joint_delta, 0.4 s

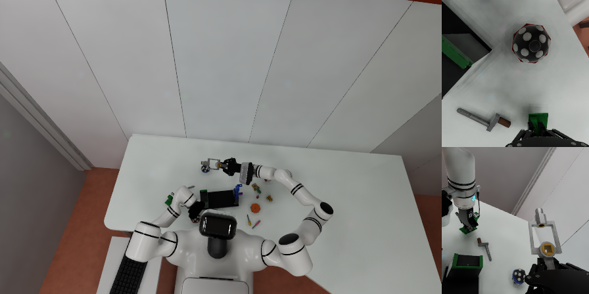R joints 41 85 56 78 111 -36 88, 433 12 240, 32 82 -47, 87 -6 48, 16. L joints -17 -125 -65 -100 -173 -106 89, 279 250 53, 20 31 -93, -84 54 0, 10. Camera -161 6 1423, 51 2 -86, 8 -100 3

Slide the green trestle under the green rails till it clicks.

R667504383445438465724484 L525525525401468488641490
